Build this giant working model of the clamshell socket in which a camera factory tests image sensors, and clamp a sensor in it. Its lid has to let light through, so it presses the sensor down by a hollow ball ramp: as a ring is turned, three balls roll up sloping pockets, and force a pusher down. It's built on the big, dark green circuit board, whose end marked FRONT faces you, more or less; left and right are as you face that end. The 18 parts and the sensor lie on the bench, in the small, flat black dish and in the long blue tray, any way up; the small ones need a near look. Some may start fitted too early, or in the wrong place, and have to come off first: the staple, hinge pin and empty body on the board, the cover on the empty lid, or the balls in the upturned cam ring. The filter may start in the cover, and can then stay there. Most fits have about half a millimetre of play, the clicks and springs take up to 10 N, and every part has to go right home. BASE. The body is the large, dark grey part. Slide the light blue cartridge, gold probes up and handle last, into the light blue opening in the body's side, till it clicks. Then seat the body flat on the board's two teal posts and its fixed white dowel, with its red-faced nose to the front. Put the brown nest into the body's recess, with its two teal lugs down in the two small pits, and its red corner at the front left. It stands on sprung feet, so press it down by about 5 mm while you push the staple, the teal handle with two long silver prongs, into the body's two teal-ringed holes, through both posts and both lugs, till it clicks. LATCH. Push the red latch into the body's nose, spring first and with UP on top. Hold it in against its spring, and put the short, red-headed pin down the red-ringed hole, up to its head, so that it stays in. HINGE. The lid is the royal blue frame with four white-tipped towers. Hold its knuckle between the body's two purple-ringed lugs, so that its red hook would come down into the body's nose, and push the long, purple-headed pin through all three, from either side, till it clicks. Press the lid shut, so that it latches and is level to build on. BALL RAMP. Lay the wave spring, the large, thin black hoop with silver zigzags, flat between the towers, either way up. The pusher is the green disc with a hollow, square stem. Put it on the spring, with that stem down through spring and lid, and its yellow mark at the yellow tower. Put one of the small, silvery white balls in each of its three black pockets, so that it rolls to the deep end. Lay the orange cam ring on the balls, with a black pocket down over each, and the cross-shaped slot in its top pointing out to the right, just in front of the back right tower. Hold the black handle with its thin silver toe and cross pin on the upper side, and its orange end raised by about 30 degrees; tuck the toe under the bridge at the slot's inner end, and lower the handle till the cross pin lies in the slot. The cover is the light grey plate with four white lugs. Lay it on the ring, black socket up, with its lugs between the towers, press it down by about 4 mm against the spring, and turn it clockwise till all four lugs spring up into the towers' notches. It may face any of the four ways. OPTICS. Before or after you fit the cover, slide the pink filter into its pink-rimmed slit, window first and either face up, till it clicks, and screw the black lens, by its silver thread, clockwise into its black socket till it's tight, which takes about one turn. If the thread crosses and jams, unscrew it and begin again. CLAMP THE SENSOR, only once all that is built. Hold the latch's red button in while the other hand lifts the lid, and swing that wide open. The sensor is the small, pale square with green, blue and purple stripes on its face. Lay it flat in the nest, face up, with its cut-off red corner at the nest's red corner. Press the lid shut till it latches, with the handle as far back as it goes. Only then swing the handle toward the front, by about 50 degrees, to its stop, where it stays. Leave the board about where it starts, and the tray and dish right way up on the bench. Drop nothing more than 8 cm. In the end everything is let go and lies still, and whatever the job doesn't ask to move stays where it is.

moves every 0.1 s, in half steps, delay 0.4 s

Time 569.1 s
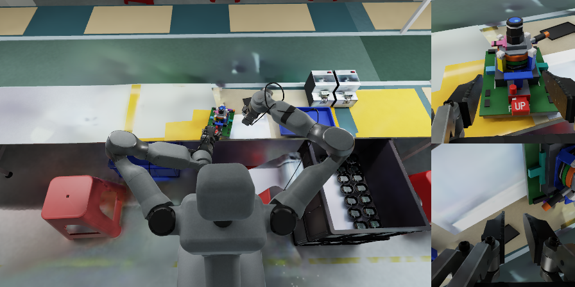C562 R540775444487590542413470539022e613693352 L494778428519544588598499479060e398708358

R490510520485522522500 L494500494
R493510523485524522500
R495510523485524522500
R491510522483522522500
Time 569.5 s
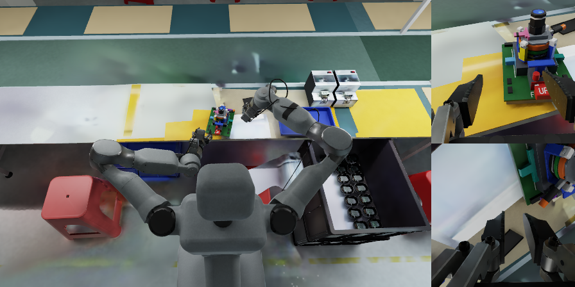C562 R539776447480591537422462550022e612696354 L482778423519544588598499479060e387707348

R493510523481524521500
R492510525481524519500
R492510525481524519500
R493510523479524519500
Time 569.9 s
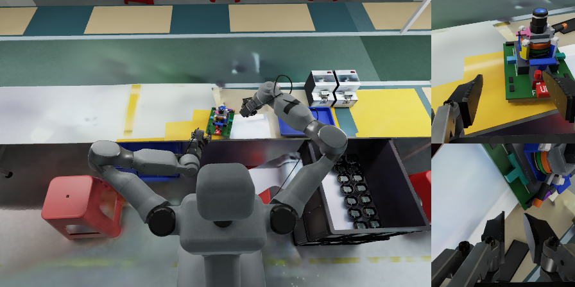C562 R536778451471591530439458567022e610700357 L481778423519544588598499479060e386707347

R495510523478524518500
R492510525478524518500
R494510525478524518500
R495510523479520514500
